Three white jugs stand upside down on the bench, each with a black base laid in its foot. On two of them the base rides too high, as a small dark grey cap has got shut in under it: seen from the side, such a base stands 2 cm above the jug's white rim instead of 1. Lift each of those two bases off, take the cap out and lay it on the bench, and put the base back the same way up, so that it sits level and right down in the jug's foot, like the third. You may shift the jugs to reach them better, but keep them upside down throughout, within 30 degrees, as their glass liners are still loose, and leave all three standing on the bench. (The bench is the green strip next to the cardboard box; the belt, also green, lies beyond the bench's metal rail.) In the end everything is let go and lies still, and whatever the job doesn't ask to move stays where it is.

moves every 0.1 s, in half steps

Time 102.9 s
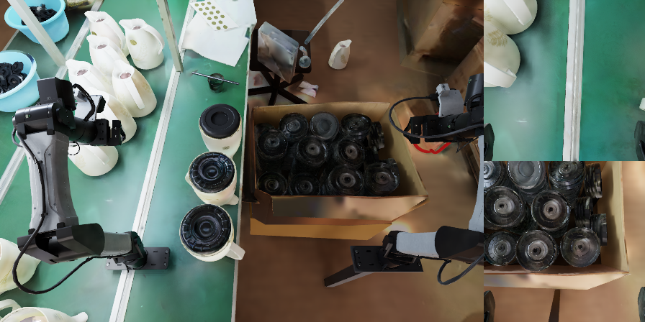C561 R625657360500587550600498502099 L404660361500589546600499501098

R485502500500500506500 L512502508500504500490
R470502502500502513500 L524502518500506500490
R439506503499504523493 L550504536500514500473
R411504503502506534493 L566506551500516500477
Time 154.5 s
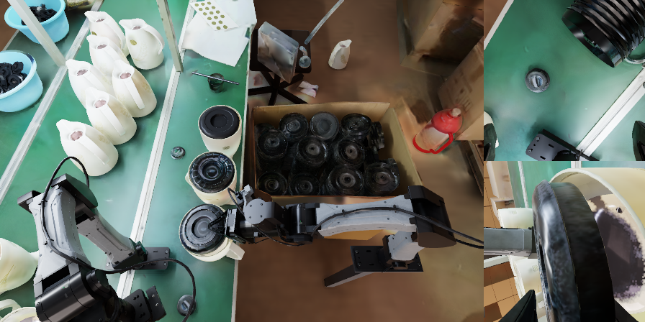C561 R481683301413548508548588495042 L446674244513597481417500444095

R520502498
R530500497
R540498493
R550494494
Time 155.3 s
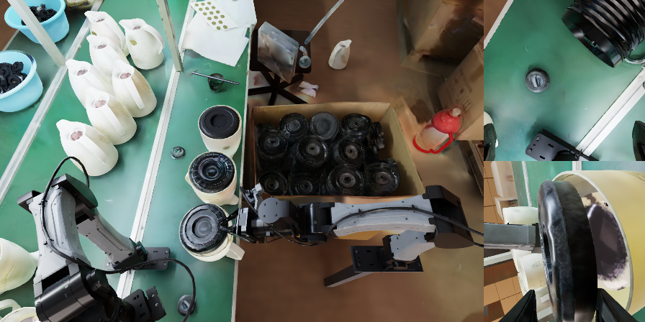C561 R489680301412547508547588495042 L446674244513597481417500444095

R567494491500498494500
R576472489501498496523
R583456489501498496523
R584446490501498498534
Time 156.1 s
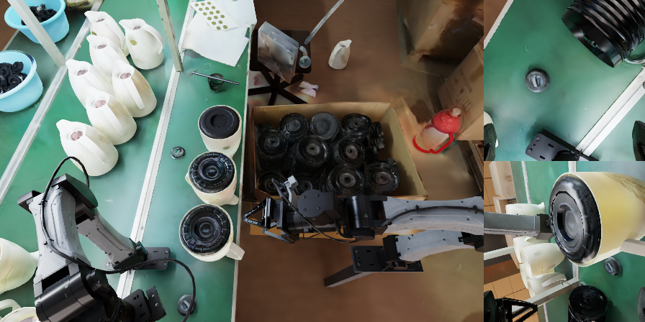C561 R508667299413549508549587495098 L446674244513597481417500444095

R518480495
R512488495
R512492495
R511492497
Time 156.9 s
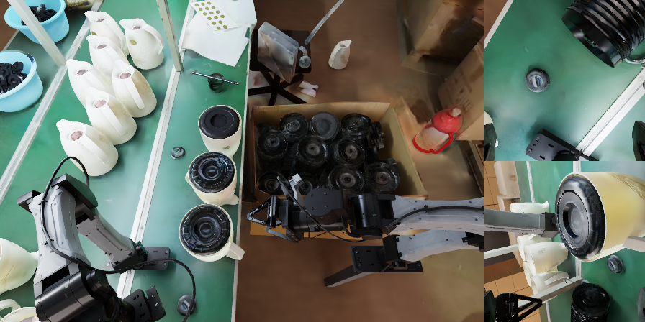C561 R510664299413548508548588495098 L446674244513597481417500444095

R500506500
R500506500
R500504500
R500504500
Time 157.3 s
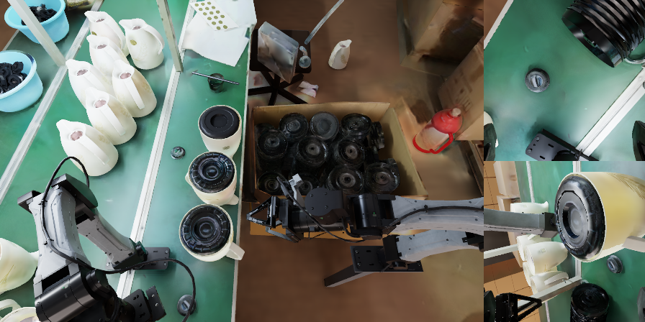C561 R510664299413548508548588495098 L446674244513597481417500444095

R501504498
R501504498
R500504500
R500504500
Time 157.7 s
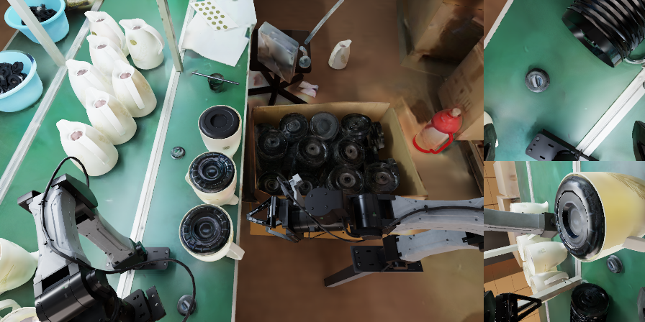C561 R510664299413548508548588495098 L446674244513597481417500444095

R500504500
R501504498
R500504500
R500504500
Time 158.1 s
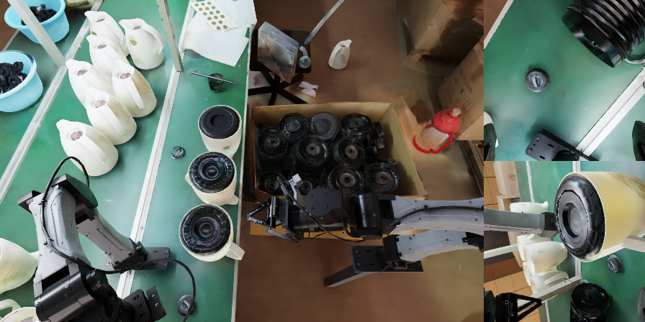C561 R510664299413548508548588495098 L446674244513597481417500444095

hold
hold
hold
R500504500
R500504500
done
